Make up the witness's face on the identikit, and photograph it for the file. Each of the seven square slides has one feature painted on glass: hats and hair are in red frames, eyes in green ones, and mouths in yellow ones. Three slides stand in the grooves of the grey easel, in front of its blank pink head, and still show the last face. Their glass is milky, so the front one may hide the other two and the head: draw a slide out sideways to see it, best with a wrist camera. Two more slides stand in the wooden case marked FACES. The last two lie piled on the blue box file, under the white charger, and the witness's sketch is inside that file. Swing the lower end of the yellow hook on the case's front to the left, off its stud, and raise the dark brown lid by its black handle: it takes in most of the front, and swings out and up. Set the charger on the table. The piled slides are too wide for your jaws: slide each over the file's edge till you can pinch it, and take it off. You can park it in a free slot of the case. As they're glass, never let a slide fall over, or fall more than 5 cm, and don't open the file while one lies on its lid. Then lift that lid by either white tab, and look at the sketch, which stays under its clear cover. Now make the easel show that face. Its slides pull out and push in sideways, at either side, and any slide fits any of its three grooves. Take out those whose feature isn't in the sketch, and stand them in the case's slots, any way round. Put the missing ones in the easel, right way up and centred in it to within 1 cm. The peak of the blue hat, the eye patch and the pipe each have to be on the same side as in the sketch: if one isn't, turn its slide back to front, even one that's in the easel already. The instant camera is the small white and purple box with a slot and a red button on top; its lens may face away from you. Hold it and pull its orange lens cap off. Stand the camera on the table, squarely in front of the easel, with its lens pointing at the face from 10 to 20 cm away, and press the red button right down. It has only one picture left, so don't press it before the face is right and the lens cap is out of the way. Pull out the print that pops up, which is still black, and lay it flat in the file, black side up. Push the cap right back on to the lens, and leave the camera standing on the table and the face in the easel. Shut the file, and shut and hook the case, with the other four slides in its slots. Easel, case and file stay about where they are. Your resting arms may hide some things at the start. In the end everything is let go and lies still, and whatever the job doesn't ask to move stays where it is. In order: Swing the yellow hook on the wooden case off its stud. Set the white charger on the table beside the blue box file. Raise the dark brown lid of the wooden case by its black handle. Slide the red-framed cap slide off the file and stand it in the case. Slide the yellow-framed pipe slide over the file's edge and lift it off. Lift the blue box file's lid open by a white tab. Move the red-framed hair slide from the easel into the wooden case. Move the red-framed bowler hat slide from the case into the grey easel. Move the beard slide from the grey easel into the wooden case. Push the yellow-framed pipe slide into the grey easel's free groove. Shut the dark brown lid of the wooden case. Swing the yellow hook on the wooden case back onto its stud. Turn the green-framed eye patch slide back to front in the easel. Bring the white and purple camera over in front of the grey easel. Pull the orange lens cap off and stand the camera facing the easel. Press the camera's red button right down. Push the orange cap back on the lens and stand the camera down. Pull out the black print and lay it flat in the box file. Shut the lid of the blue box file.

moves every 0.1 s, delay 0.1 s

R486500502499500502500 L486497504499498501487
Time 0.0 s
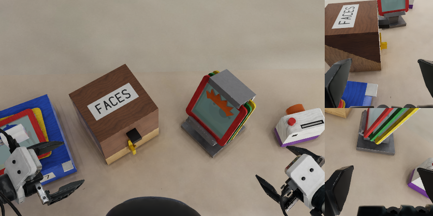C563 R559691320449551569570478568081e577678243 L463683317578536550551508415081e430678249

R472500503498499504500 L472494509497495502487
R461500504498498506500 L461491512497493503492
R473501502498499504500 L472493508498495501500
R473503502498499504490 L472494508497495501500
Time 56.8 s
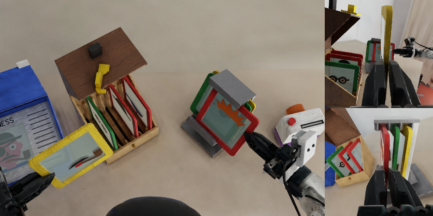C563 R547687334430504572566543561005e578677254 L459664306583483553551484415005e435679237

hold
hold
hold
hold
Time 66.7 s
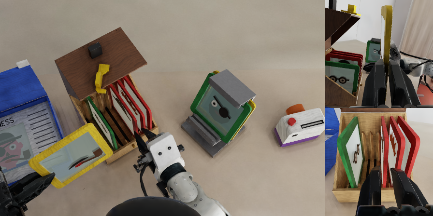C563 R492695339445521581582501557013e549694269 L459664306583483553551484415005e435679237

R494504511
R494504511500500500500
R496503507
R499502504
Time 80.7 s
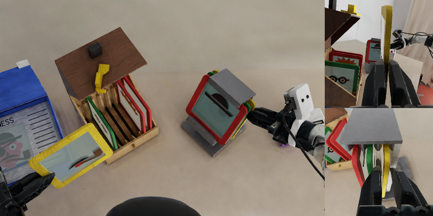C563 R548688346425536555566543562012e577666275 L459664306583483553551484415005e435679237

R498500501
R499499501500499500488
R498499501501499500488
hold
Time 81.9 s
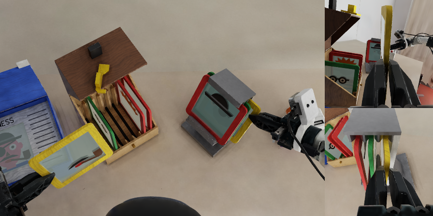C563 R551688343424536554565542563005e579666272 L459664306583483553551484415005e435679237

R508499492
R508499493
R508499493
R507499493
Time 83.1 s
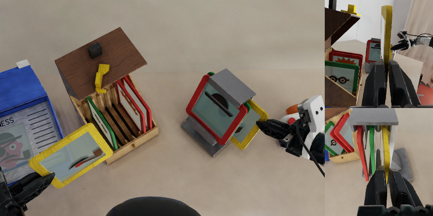C563 R554688340424536554565543563005e581665269 L459664306583483553551484415005e435679237

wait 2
R507499494
R513500488501501501497
R516499484
R516499484
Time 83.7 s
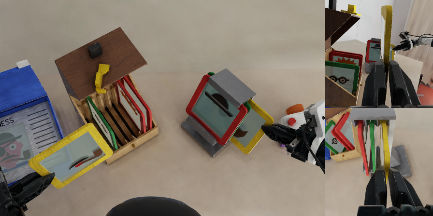C563 R558688336424535555565543562005e582664266 L459664306583483553551484415005e435679237

R517499484
R517498483
R518498483
R518498483
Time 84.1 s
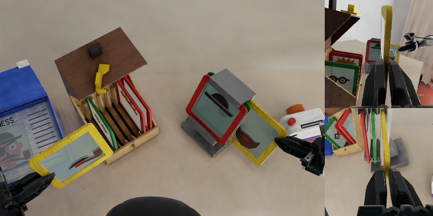C563 R564688329424536554565544562005e584662260 L459664306583483553551484415005e435679237

R519497483
R520497482
R521497481
R522497481
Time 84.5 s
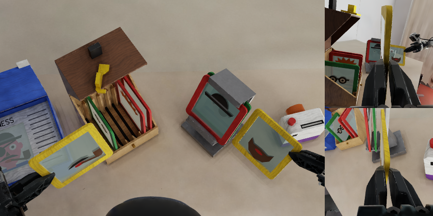C563 R570688322424536554565544562005e585660256 L459664306583483553551484415005e435679237

R500497484502496501497
R478497487503491502497
R461496489503486503497
R472496493503490502497
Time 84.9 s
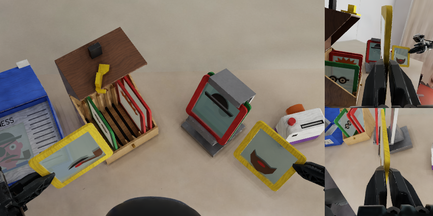C563 R565687317419533548558544568005e585659253 L459664306583483553551484415005e435679237

R471498494503491501497
R467501494504492501497
R472500495504493501497
R470502498505497500497
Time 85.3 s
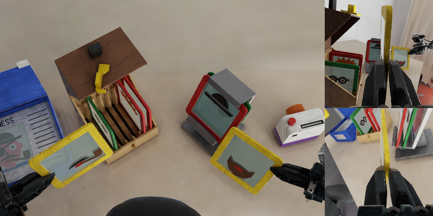C563 R555687315413530540550542576005e585660252 L459664306583483553551484415005e435679237

R467503501506500498497
R470502501506499499497
R469502503508502497497
R466504505510506495497
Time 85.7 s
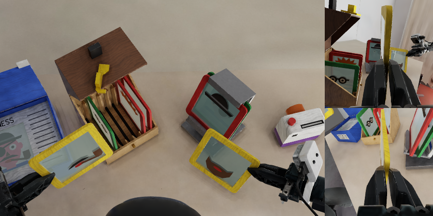C563 R545688316415530543552535578005e584662250 L459664306583483553551484415005e435679237

R462505503510506495497
R461502500510506496497
R460503497510507496497
R470501496507504498497
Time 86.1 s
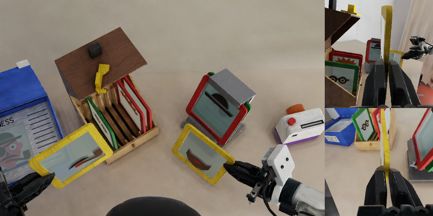C563 R532689317421530553560522577005e583666249 L459664306583483553551484415005e435679237

R469499493507503498497
R466498491508504498497
R459497488509504498497
R459496488510506497497
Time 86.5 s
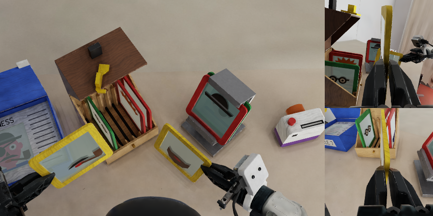C563 R521688316425526560565513575005e581672249 L459664306583483553551484415005e435679237

R458495487512508497497
R461494487511509497497
R468495497505507496497
R474498508499505495497
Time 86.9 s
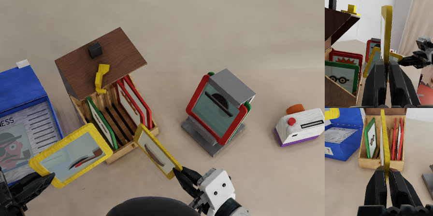C563 R509685315433521571573501568005e575680254 L459664306583483553551484415005e435679237

R475501516495504495497
R473504518492504495497
R473506520491505495497e469506546
R476507518491505495497e470501540
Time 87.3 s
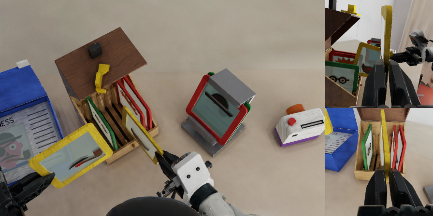C563 R500682324439527574577500564005e567685268 L459664306583483553551484415005e435679237

R479507515492504495497
R486507507494502497497
R488505506496502497497
R488502506497502497497
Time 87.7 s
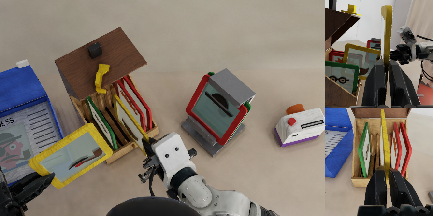C563 R496684329445536575581501559005e559684278 L459664306583483553551484415005e435679237

R485499507498501498497
R488501505
R490501504498500499497
R489499503498500499497
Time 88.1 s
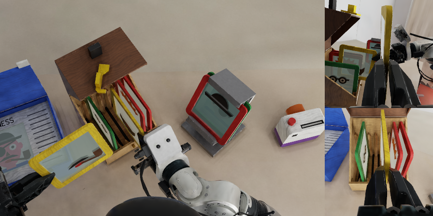C563 R494684332447539575582501557005e556684282 L459664306583483553551484415005e435679237

R489498503
R490498504499501499497
R492497503
R493497501
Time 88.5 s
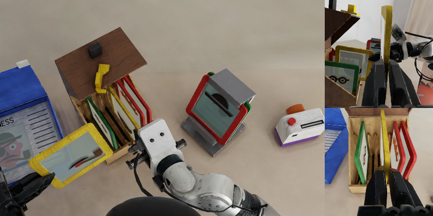C563 R491684334448542575583501556005e553683284 L459664306583483553551484415005e435679237

R495497499
R495497499
R494496498
R494496498
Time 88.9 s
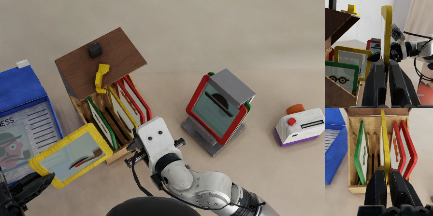C563 R491684334449542575583501556005e552683284 L459664306583483553551484415005e435679237

R496498498
R497499499
R498499499
hold
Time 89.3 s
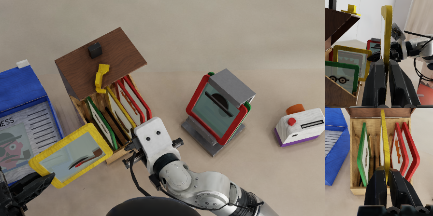C563 R490684334448541575582501557005e552683285 L459664306583483553551484415005e435679237

hold
hold
R496499505
R493500510
R491501514501501500497
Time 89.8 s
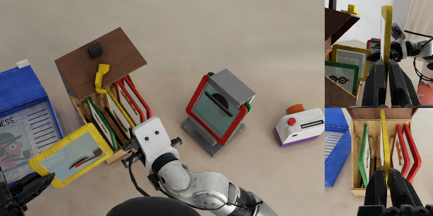C563 R489683335447540575582501557005e551683286 L459664306583483553551484415005e435679237

R492502514
R495501510
R498501505
R500508502
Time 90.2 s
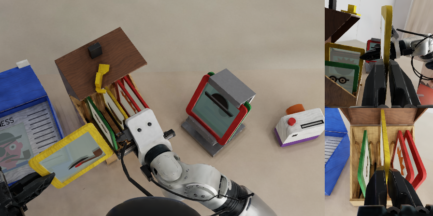C563 R487683338448540576583500556005e548682287 L459664306583483553551484415005e435679237

R500513501
R501511501
R500512501
R500512500
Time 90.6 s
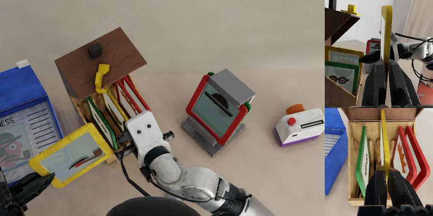C563 R486686339448539576583500556005e549683286 L459664306583483553551484415005e435679237

R500513500
R501510500
R501511500
R501511499
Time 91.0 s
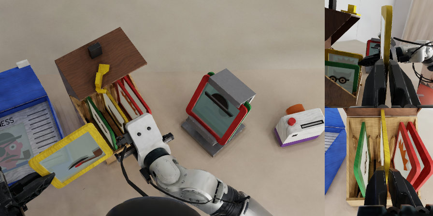C563 R486689339448539576583500556005e549684285 L459664306583483553551484415005e435679237

R500512499
R500512499
R501510499
R501507499
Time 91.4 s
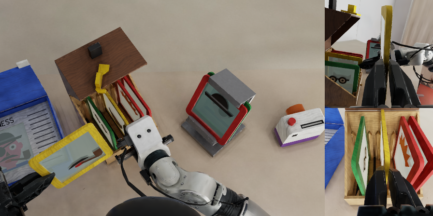C563 R486692339448539576583500556005e549684284 L459664306583483553551484415005e435679237

R501505499
R501505499499500499514
R501504499499500499509
R502504500499500499505
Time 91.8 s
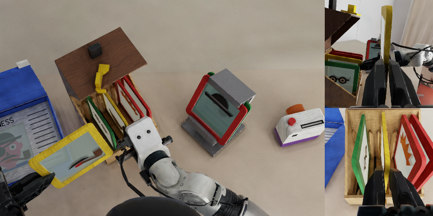C563 R486692339448539576583500556014e549685284 L459664306583483553551484415005e435679237

R502503500
R501503500
R501502501
hold
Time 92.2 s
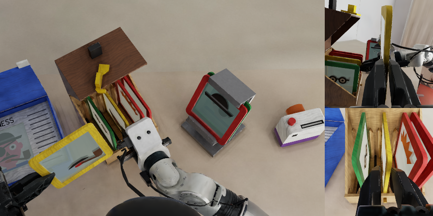C563 R486693339448540576583500556013e550685283 L459664306583483553551484415005e435679237

hold
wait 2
R515496482
R529492463
R531482459498490504500 L510503501499505503496
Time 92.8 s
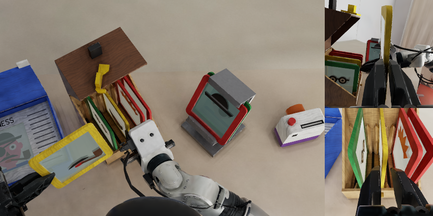C563 R492694334450542576583499555013e555684281 L459664306583483553551484415005e434679238

R525473467497480508500 L520507502498511506496
R522472476495474509500 L528511502498516509496
R519473477495473511500 L529513501497517509496
R519472479496474511500 L528514500497516509496
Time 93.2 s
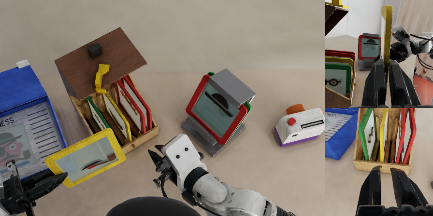C563 R502687323430542558566507575013e570678273 L467666306591491539538487408005e432678243

R520473480498475510500 L527514499497515509496
R523473481499476509511 L526514499497515509496
R526475481500477509511 L526514498497515508496
R529477481501476508507 L526515498498515508496
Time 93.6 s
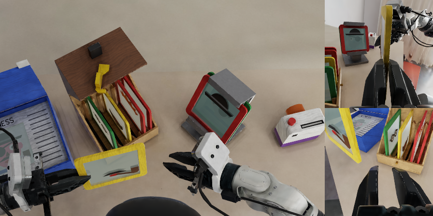C563 R509680315412536531539516591023e580670266 L476670306598501522522488403005e430678250

R531478481503475508500 L526516497498515508496
R532480480504474508500 L528518496498516509496
R532483479505472509500 L529519496497517510496
R522489488504482506500 L519514497498511507496
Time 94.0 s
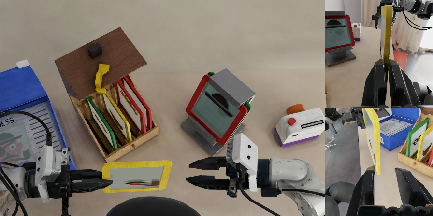C563 R519674306404527500505516599024e582665263 L486675305599511503504489401005e430677257

R512494497502493503500 L508509498498505504496
R504497500 L501505499
R502497502
R502497503
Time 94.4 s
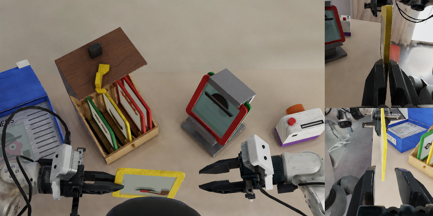C563 R521673304403525494497515599024e582665263 L488677304599514498500488401005e430677261

R502497503
R501497502
R501497501
R501497500
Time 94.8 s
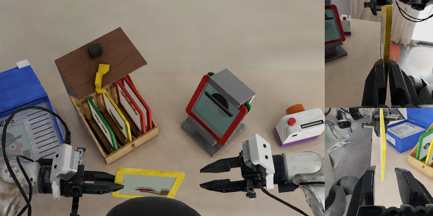C563 R522673305403524494498515599024e582665263 L488677305599514498500488401005e430677261

R501499500
R500500500
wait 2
R491503499
R484505499
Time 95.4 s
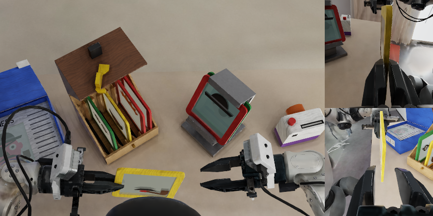C563 R521672305403524495499514599024e582666263 L488677305599514498500488401005e430677261

R480506497
R487505498
R489505498
R489505498
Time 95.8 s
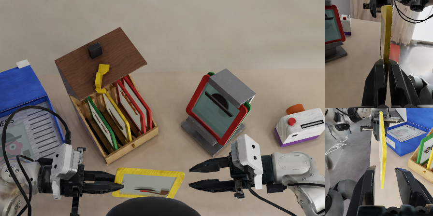C563 R517673305403524495499514599024e581667265 L488677305599514498500488401005e430677261

R488504498
R489504498
R490504498
R490505498
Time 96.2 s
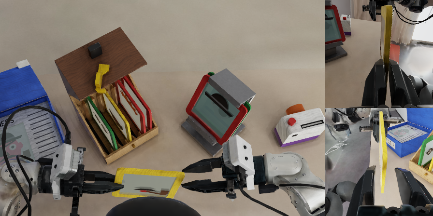C563 R513674305403524496499514599024e580668266 L488677305599514498500488401005e430677261

R490504498
R493503498
R496502498
R498502498501499500476
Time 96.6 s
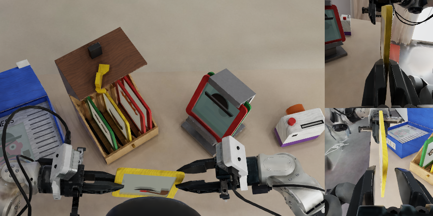C563 R511675305403524496499514599024e580669267 L488677305599514498500488401005e430677261

R498502498501499500476
R498501498500499500489
R498501499
R498501499
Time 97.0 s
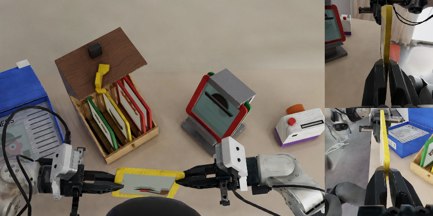C563 R511675305403524495498514599005e580669267 L488678305599515498500487401005e430677261

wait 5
L501499500500500499518
L501499500500500499518
L501499500500500499513
hold
hold
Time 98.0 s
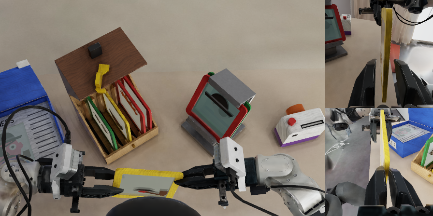C563 R511675305403524495498514599005e580669267 L488677305599515498500487401021e430677261

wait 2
L482497499
L464495499
R506501502500502501497 L464492503500498502500
R512502504499503500497 L474489507501497502500
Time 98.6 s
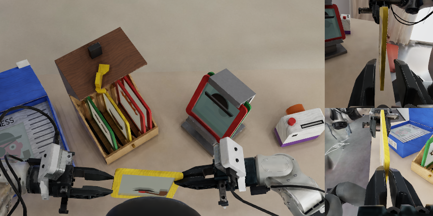C563 R511675304403524495498515599005e580669266 L480676305599514498500487401021e428675260

R522504507497506500497 L487486509500496504500
R529504510495508499497 L493484512498494505500e490477505
R541506514493512500497 L496477515496492508500e489468507
R549507518492515499497 L497471517496491509500
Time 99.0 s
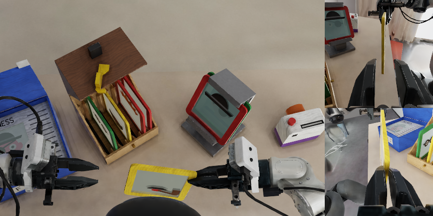C563 R520678307403524501507521598005e582667262 L477671309598521503506487401021e426668262

R557509520491519499497 L496464516495489509489
R561508519491520499497 L495460515496488509489
R561507515491520500497 L494459515497486508494
R559506512492519500497 L492459518500484506500
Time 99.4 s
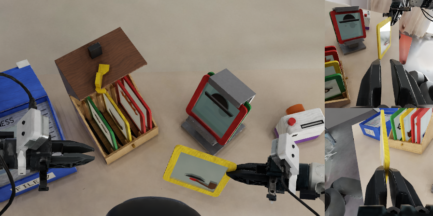C563 R540682312406527520528533590005e584664256 L477657314593533514519486403011e424655265

R553504508494517499497 L490465521501482504500
R548504507495515499497 L490470522502482502500
R539503506496513498497 L490479523502483501489
R533503507496512498497 L490485523502484501489
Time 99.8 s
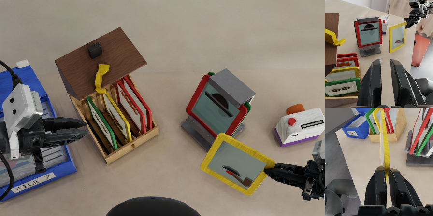C563 R557684314411529534544539581005e585662254 L475646320587537533538491408003e424644266

R528503507496512498497 L490491525502485502500
R527504509496512498497 L490493527503484502500
R529505517495516497497 L486500540504478502500
R532508524494521495497 L483508552503473503500
